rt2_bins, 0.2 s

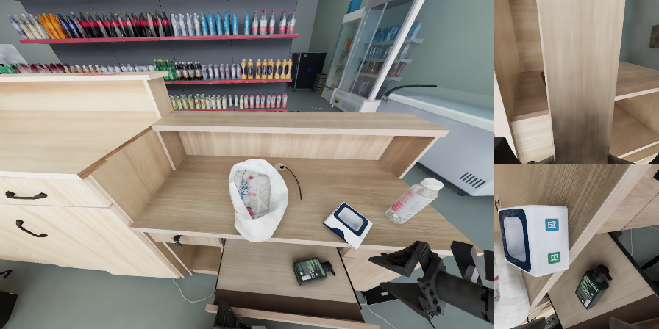R 322 -288 35, 63 41 -66, -49 -45 -75, 74. L 246 134 -127, 94 1 -34, -34 1 -94, 48. Camera 185 42 493, 78 7 -62, 8 -100 -2

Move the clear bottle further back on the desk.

0 133 117 138 110 122 130 0 146 128 128 128 128 128 116
